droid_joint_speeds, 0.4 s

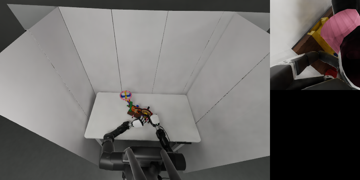R joints 3 -15 23 -10 -70 5 5, 447 -110 27, 43 32 -84, 78 33 53, 0, tips -3 146 169, -4 162 173, -9 119 109, -35 125 113, -59 129 105. L joints -30 16 -65 32 90 13 73, 407 -77 112, 65 -74 -18, -50 -59 63, 16, tips 6 135 177, 8 173 178, 12 121 112, 39 124 115, 64 129 106. Camera -107 55 1200, 64 -1 -77, 1 -100 1

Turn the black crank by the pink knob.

[0.00, 0.00, 0.00, 0.00, 0.00, 0.00, 0.00, 1.00, 0.000, 0.000, 0.000, 0.000, 0.000, 0.000, 0.000, 0.000, 0.000, 0.000, 0.000, 0.000, 0.000, 0.000, 0.000, -0.02, 0.08, 0.01, -0.16, -0.02, -0.05, -0.11, 1.00, 0.000, 0.000, 0.000, 0.000, 0.000, 0.000, 0.000, 0.000, 0.000, 0.000, 0.000, 0.000, 0.000, 0.000, 0.000]
